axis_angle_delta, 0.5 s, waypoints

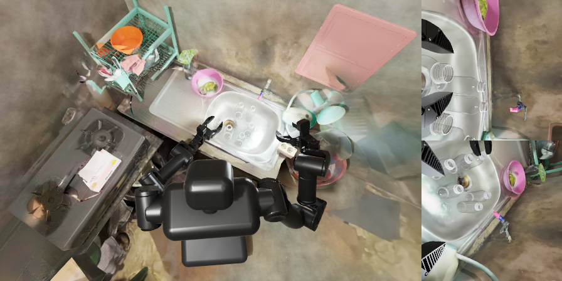R 385 -409 242, 74 29 -61, 37 -93 2, 94. L 534 -79 44, 72 -67 -15, -68 -74 2, 61. Camera -33 -3 1311, 32 -2 -95, -7 -100 -1

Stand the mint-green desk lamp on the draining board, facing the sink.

right position: 1.4 -7.2 6.7; rotation: -0.59 0.02 0.80 5.9
left position: -1.8 2.1 4.2; rotation: 0.62 0.49 0.62 3.0; gripper: 6.2
